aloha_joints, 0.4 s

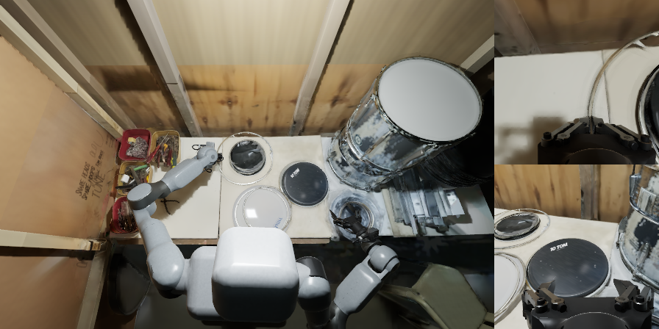R joints 83 -75 -87 116 3 -30 -78, 297 -449 183, 75 31 -59, 37 -93 -2, 89. L joints 0 -56 56 -72 -110 35 -45, 622 181 15, 42 -1 -91, -4 -100 -1, 6. Camera 59 -26 1381, 35 2 -94, 3 -100 -1
[-0.003, -0.970, 0.972, -1.250, -1.917, 0.609, -0.783, 0.06, 1.457, -1.300, -1.512, 2.033, 0.060, -0.530, -1.363, 1.00]

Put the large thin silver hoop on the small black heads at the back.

[-0.009, -0.928, 0.981, -1.241, -1.891, 0.621, -0.730, 0.00, 1.457, -1.300, -1.512, 2.033, 0.060, -0.530, -1.363, 1.00]
